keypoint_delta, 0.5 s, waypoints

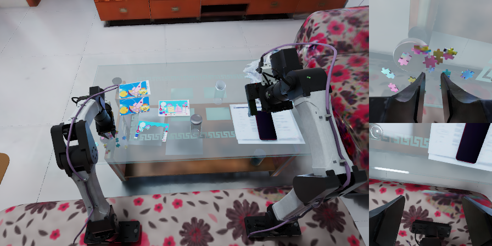R 264 592 445, -9 87 48, 98 0 18, 85. L -355 853 504, -6 98 16, 97 1 26, 23. Camera 879, -1 83 56, 100 1 0

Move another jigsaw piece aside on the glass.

R500500500496500499504500501 L492524499508499497499500497
